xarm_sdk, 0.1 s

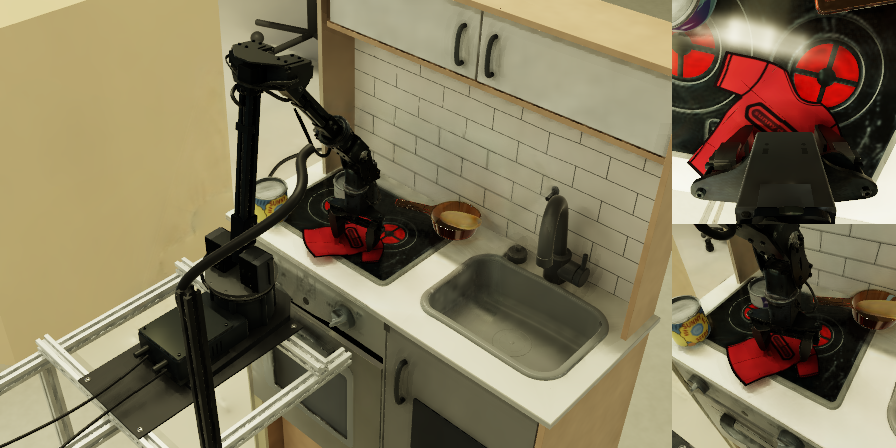R 248 15 16, 3 0 -100, 20 -98 0, 51. Camera -577 -749 880, 57 56 -60, 69 -72 -1
arm.set_servo_cartesian([248.1, 14.7, 16.4, 179.9, -1.6, 11.7])
arm.set_gripper_position(848)

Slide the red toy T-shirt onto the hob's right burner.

arm.set_servo_cartesian([268.6, 3.3, 10.7, 179.8, -0.7, 11.3])
arm.set_gripper_position(850)
